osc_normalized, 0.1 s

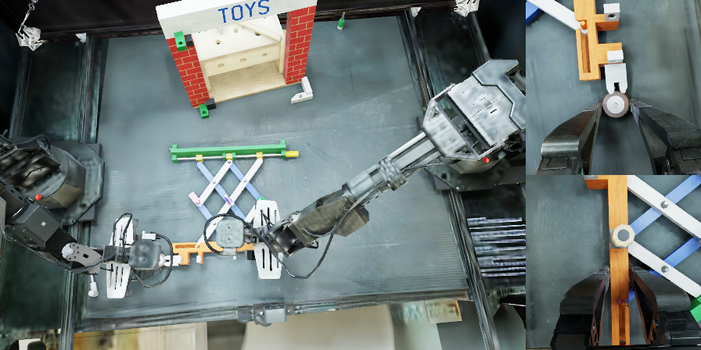R -179 47 21, 3 49 -87, 100 -6 0, 20. L -193 246 14, -4 -49 -87, -100 8 0, 29. Camera -290 14 818, 32 -2 -95, -8 -100 -1

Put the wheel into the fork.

[0.000, -0.002, -0.002, 0.000, 0.000, 0.000, 0.59, -0.002, -0.006, -0.003, 0.000, 0.000, 0.000, 0.37]
